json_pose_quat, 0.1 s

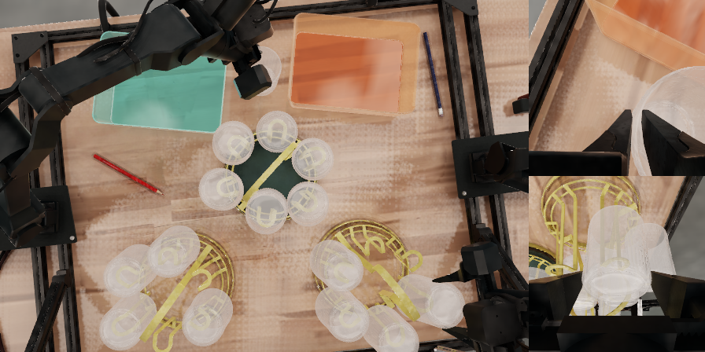R -212 -263 196, -10 56 -82, -100 -4 9, 71. L 275 -11 86, 15 -51 -85, -96 -29 0, 6. Camera 0 9 799, 4 -1 -100, -11 -99 1
{"right": {"position": [-0.212, -0.263, 0.196], "rotation": [0.174, -0.680, 0.670, 0.243], "gripper": 0.071}, "left": {"position": [0.275, -0.011, 0.086], "rotation": [0.165, 0.770, -0.574, 0.222], "gripper": 0.006}}

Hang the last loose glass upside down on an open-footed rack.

{"right": {"position": [-0.214, -0.259, 0.188], "rotation": [0.159, -0.686, 0.676, 0.216], "gripper": 0.057}, "left": {"gripper": 0.000}}
